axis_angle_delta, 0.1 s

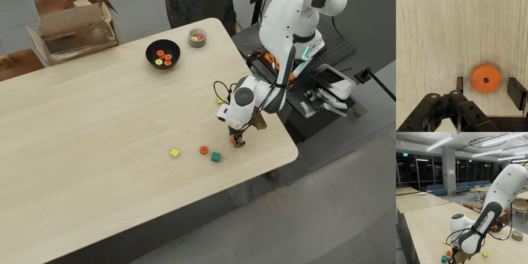R 546 247 14, -1 0 -100, 25 97 0, 55. Camera 1014 682 1303, -25 -38 -89, -85 53 0

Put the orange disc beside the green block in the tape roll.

position: 0.0 0.0 0.0; rotation: 0.93 -0.34 0.16 0.1; gripper: 5.0
